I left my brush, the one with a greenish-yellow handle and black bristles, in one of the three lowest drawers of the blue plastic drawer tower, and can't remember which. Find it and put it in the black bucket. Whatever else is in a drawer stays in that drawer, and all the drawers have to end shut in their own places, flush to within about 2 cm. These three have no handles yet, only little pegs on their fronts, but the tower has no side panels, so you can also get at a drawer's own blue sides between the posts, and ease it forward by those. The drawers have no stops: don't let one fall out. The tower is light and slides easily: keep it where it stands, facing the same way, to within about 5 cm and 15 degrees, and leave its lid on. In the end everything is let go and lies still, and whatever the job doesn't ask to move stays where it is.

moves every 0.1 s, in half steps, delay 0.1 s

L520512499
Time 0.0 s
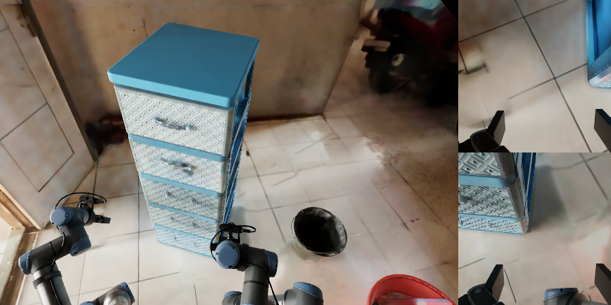C545 R518762365508588548599499486087 L362800415508587548599500483088

L540524496504500501500
L578548492506500501491
L599560488511502502491
L623576487510502500484
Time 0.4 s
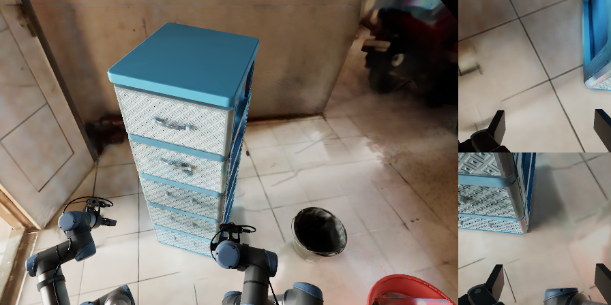C545 R518762365508588548599499486087 L368804414508586550599501483087

L629578484512502500492
L633582481514502500485
L632582479514504500492
L632584479516506498485
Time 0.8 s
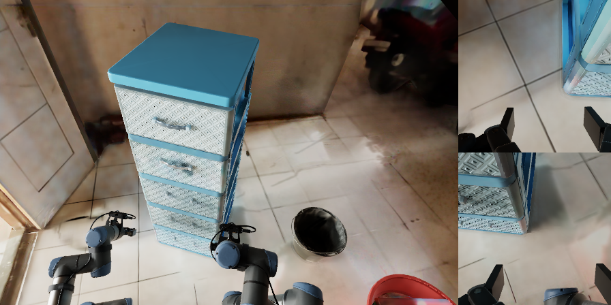C545 R518762365508588548599499486087 L394820411508582557598503482067

L632584479514506496493
L632584479515504496486
L630582477514504496492
L632584475515504496486
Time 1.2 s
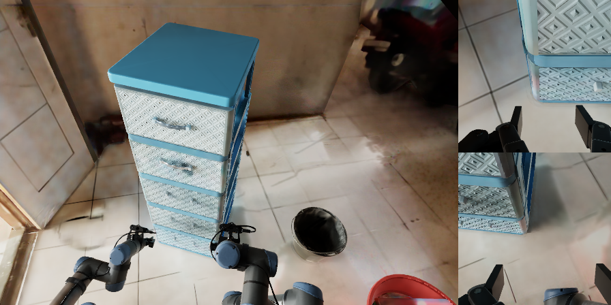C545 R518762365508588548599499486087 L415833408512576563598503479056

L631584473515504496493
L632586475517504493493
L630586475517504493500
L630586479519504493500
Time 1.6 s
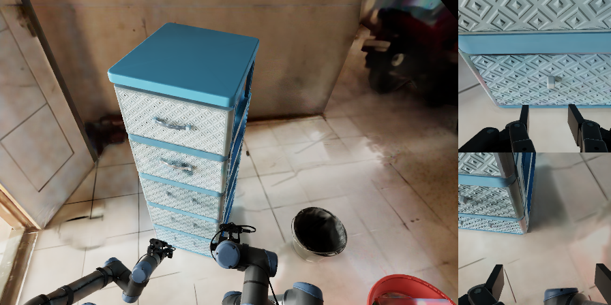C545 R518762365508588548599499486087 L442850403516568572597501476042

L631584481519502493500
L620574493519502493500
L609568501517500493500
L574544517512500496500
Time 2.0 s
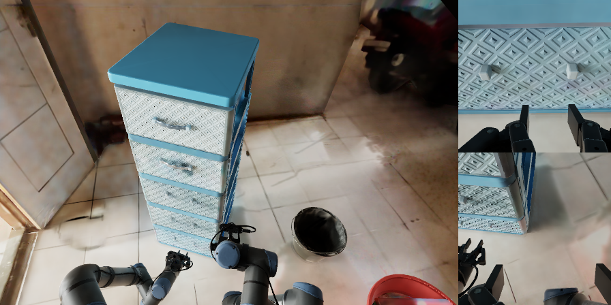C545 R518762365508588548599499486087 L465864401520558579597500475042

L544526525
L513506520
L507504509
hold
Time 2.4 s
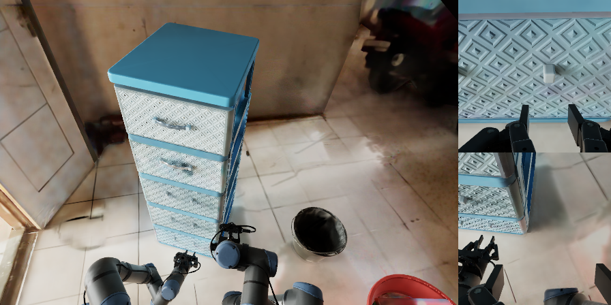C545 R518762365508588548599499486087 L473869404521555581597500475042

hold
L509496519
L514492536
L516492550
L513494546
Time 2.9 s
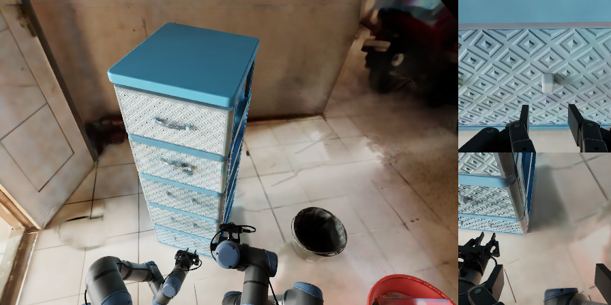C545 R518762365508588548599499486087 L474868408521555581597499475042

L512498541500500500488
L509500533500500500488
L505502521500500502460
L504500512500500502470
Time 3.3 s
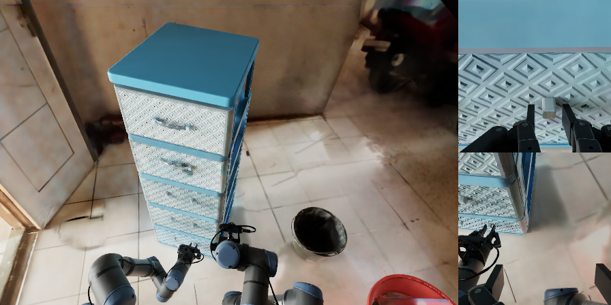C545 R518762365508588548599499486087 L476867415521555581597500475029

L503500504500500500472
L500500502500500500486
L500500502500500500486
L500500500500500500486
L494500477
L487500455
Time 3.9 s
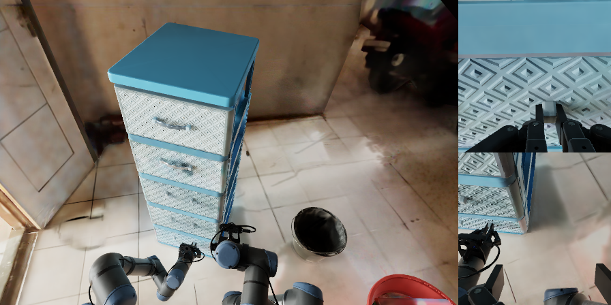C545 R518762365508588548599499486087 L477867416521555581597500475014

L479502416
L474500399
L471500383
L469500383
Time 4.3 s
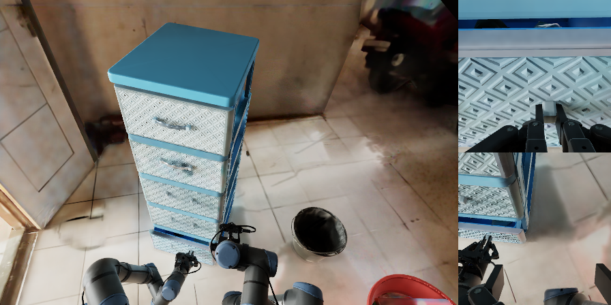C545 R518762365508588548599499486087 L473867401521554581597500475014

L470500387
L470500389
L479500416
L484498440
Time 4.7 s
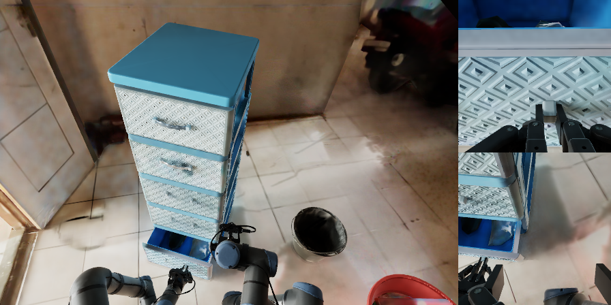C545 R518762365508588548599499486087 L467868381521555581597500475014

L494498475
L496498488
hold
hold
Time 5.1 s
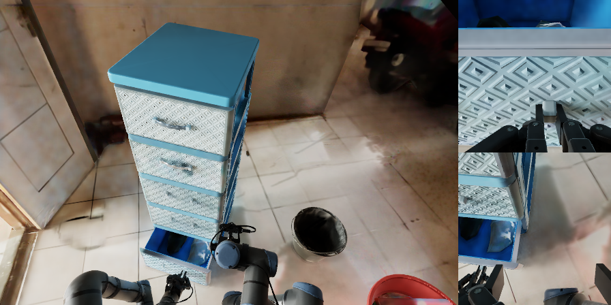C545 R518762365508588548599499486087 L466868375521555581597500475014

L505498521
L510498541
L517498570
L521500584500498500490
L520500574
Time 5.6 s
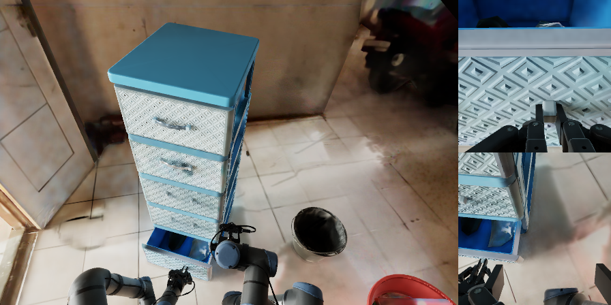C545 R518762365508588548599499486087 L468868384521555581597500475014

L514500552
L508500523
L504500512
hold
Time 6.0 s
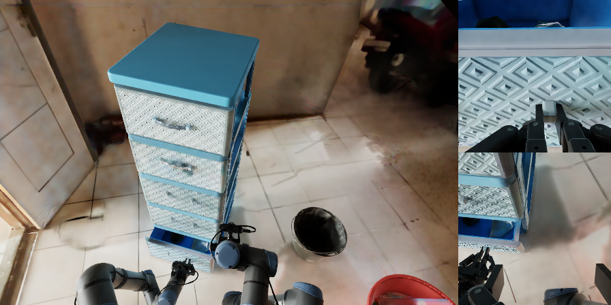C545 R518762365508588548599499486087 L470868392520555581597500476014

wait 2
L504500515
L507500531
L512500549
L513500555
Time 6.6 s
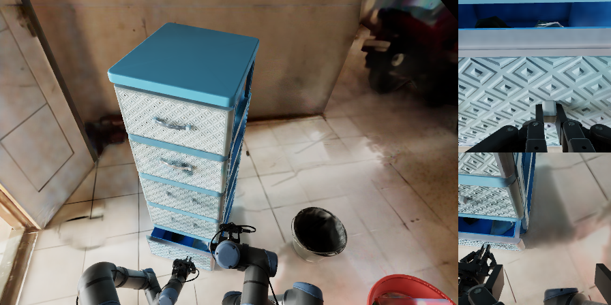C545 R518762365508588548599499486087 L471868395520555581597500476014

L516500564
L517500568
L517500566
L514500561
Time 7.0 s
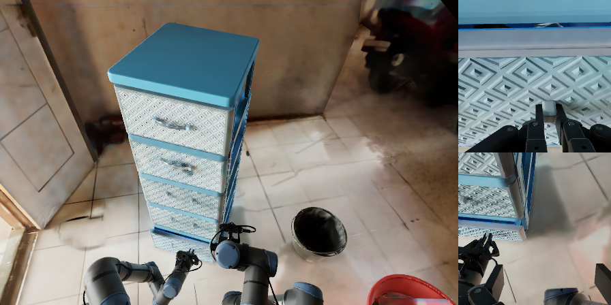C545 R518762365508588548599499486087 L474868407520555581597500476014

L511500545
L507500533
L504500514500502500528
L501500506500502500528
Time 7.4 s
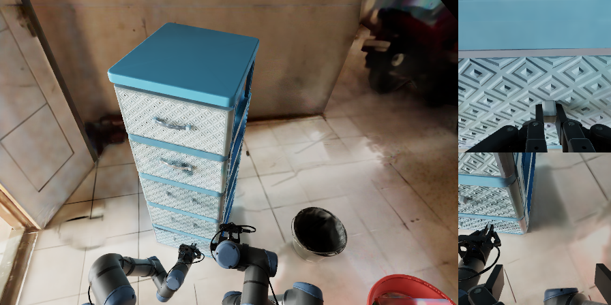C545 R518762365508588548599499486087 L476867415520555581597500476014

L494500475500502500528
L486500452500500500517
L469476434
L457452434
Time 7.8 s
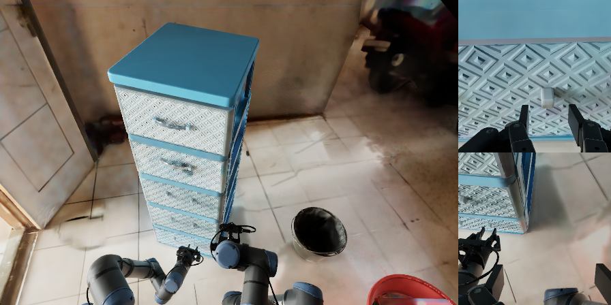C545 R518762365508588548599499486087 L475867410521555581597500475042

L441410461
L436384490
L429364513
L429366513
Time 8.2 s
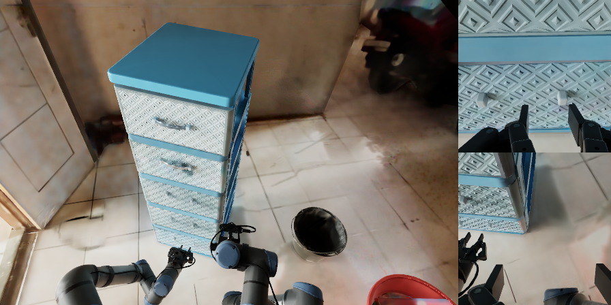C545 R518762365508588548599499486087 L465851404521555581597500475042

L427366513
L429366513
L432370517
L436374516
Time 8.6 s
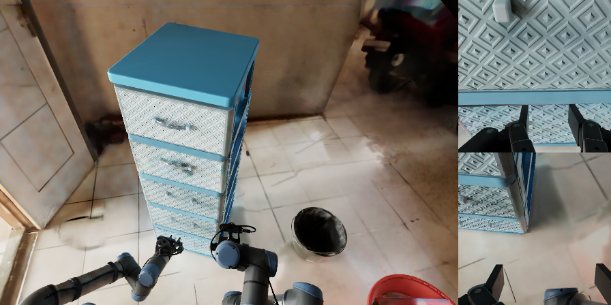C545 R518762365508588548599499486087 L452827407521555581597500475042

L457408535
L478436550
L502476562
L509490559
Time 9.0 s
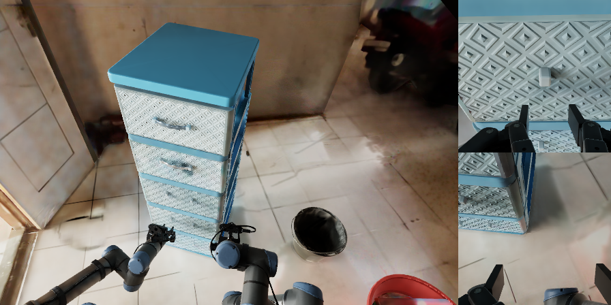C545 R518762365508588548599499486087 L445812412521554581597500475042

L514502548500500500488
L510500539500500500488
L506500523500500500460
L502500514500500500470
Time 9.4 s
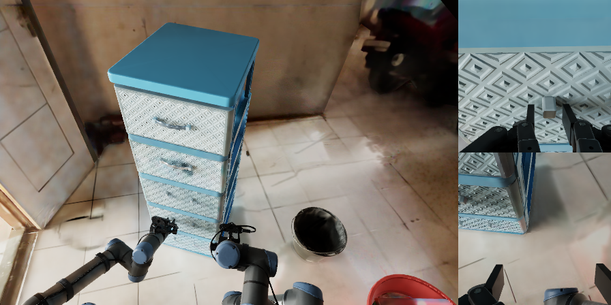C545 R518762365508588548599499486087 L447810422521555581597500475029

L501500504500500500471
L500500502500500500486
L500500500500500500486
L500500500500500500486
L494500477
L487500454
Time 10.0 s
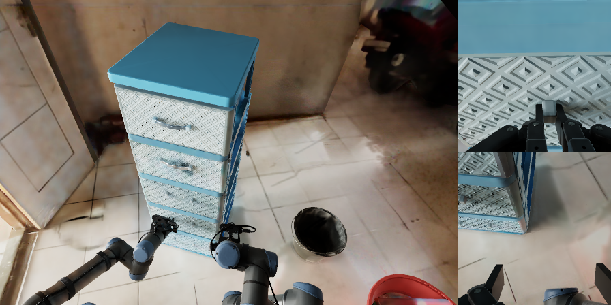C545 R518762365508588548599499486087 L447810423521555581597500475014

L479500416
L474500399
L471500383
L469500383
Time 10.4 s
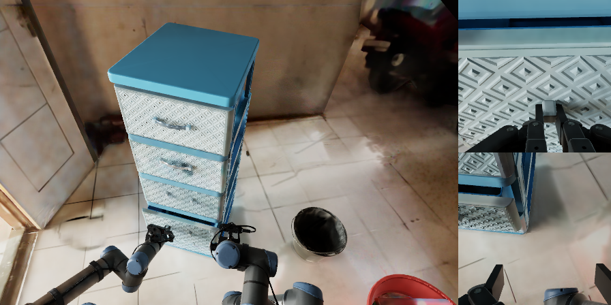C545 R518762365508588548599499486087 L443810408521555581597500475014

L470500387
L471498391
L479498416
L484498440
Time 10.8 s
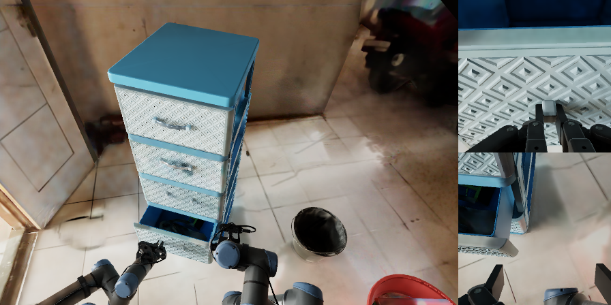C545 R518762365508588548599499486087 L438810388521555581597500475014

L492500473
L496500488
hold
hold
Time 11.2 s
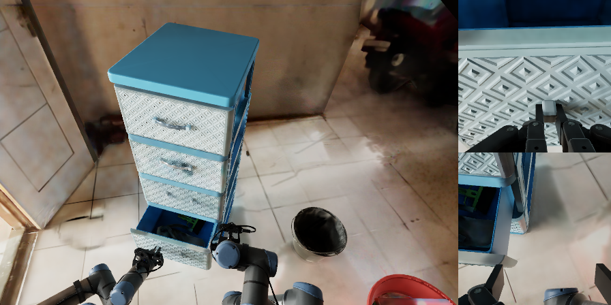C545 R518762365508588548599499486087 L437810383521555581597500475014

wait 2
R483510507497492496500 L492500477
R467518511497486492500 L487500454
R435540524491470483491 L480500422
R414550534488462478491 L478500410
R394566547484450474484 L477500402
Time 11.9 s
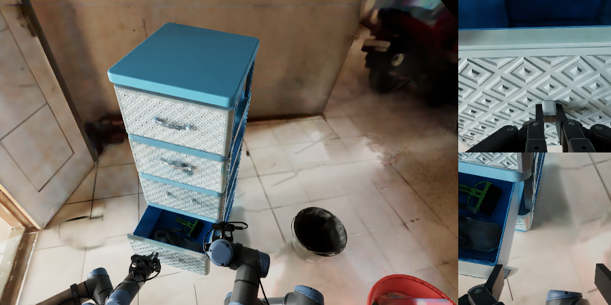C545 R510766368508589546600493498083 L434810374521555581597500475014

R389570552484446474492 L475500403
R385576557480444477486 L475498403
R385576557480444477493 L475496403
R388578558478444479486 L482496424
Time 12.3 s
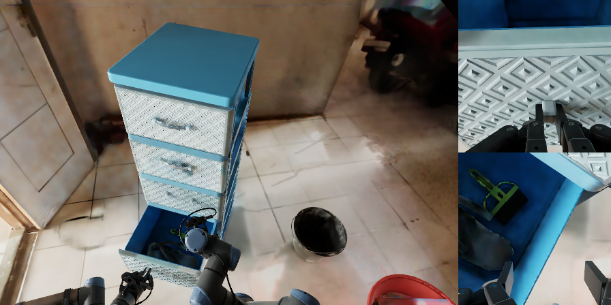C545 R490779377507592538592479532068 L430811356521555581597500475014

R390580560480440479492 L485498444
R396584561481440483491 L492498475
R398590559483440484500 L496498488
R406596559484442488500
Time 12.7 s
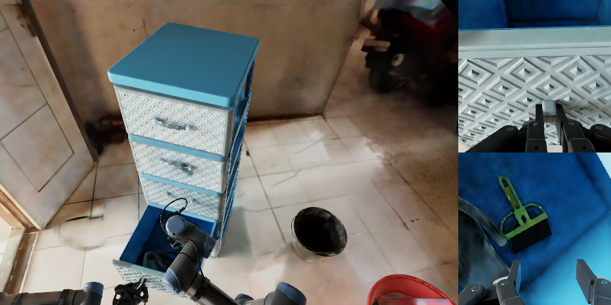C545 R470793388506595529571475566056 L428811347521555581597500475014

R408600561485444492500
R432598555485456496500
R449592547488466500500
R476570528492482499500
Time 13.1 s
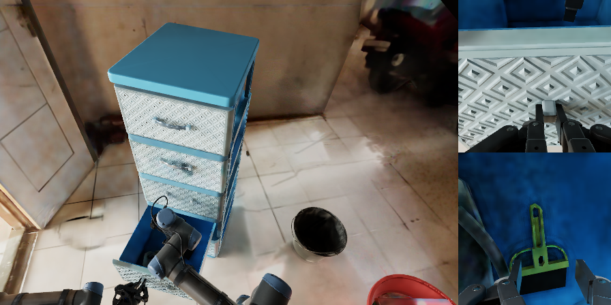C545 R455811399502598522545480587055 L428810347521555581597500475014

R486552516496490501500
R497526505
R498514502
R500502500
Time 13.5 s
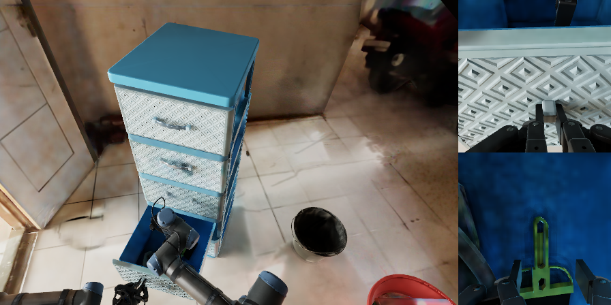C545 R453819401500598519539482590055 L428810347521555581597500475014

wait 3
R504518501
R506534501
R509550503
R507552503
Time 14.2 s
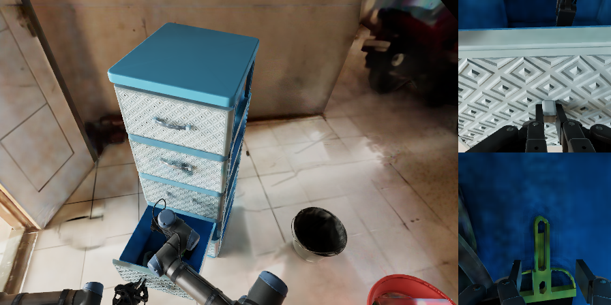C545 R453822402500598519539482590055 L428810347521555581597500475014

R507548503500500500490
R505544503500500500490
R503534504500500500485
R501530504500500500494
